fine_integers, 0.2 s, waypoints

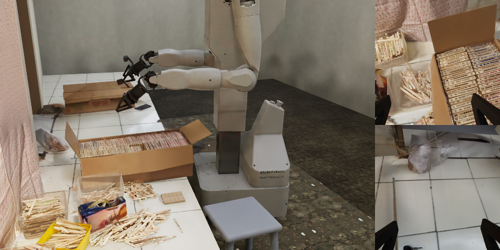R 604 -283 439, 80 -8 -60, 1 -99 15, 89. L 587 290 426, 77 8 -63, -1 -99 -14, 89. Base. Camera 402 2031 969, -8 -94 -34, -100 8 0
60361,-28320,43943,26906,1206,13408,8914,58744,29010,42627,-27302,1070,-12887,8879,0,0,0

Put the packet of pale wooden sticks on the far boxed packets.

60363,-28291,43955,26912,1228,13413,8906,58761,29019,42646,-27300,1084,-12903,8879,747,-323,-192
